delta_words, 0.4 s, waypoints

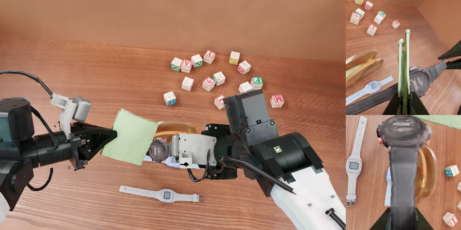R 64 582 248, -46 81 35, 2 -39 92, 18. L -115 550 268, 85 34 41, 53 -56 -64, 5. Camera 805, 2 87 50, 100 -2 0

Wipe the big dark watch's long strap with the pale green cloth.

R right 1 tipaway 0 close 18 L left 30 down 60 away 20 tipnear 1 cw 2 tipleft 1 close 5
